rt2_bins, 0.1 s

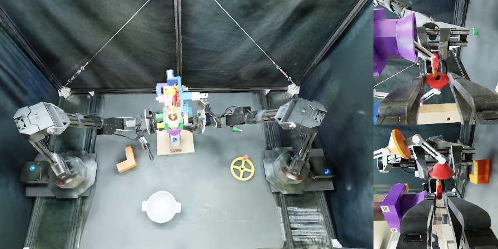R 150 9 183, -8 100 0, -2 0 -100, 7. L 180 27 180, 7 -100 -3, -3 3 -100, 29. Camera -251 -6 1043, 43 -2 -90, -2 -100 2

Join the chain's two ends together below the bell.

0 128 128 128 128 128 128 255 126 128 128 128 128 128 174
